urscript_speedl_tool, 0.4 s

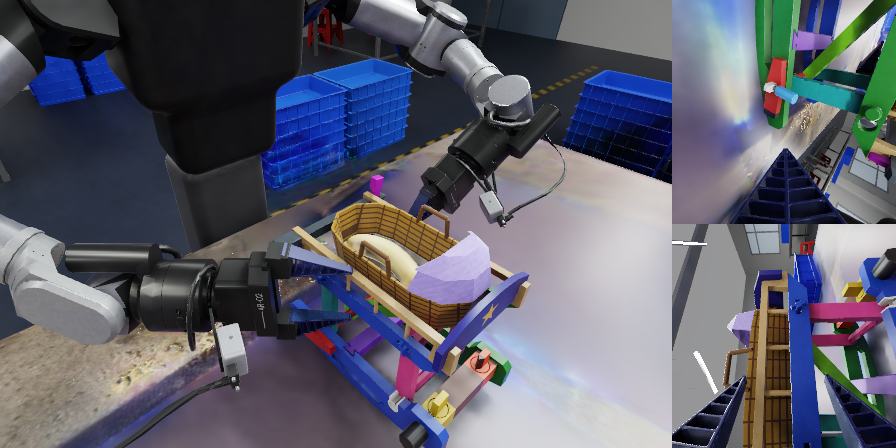R 10 368 342, 100 0 -7, 0 100 1, 80. L 122 437 567, -66 58 -48, -38 -80 -46, 0. Camera 550, 0 60 80, 100 0 0

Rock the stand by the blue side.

speedl(in_tool([0.001, 0.000, 0.050, 0.00, 0.00, 0.00]), a=5) # right
rq_move(66) # right
speedl(in_tool([0.000, 0.000, 0.000, 0.00, 0.00, 0.00]), a=5) # left
rq_move(255) # left
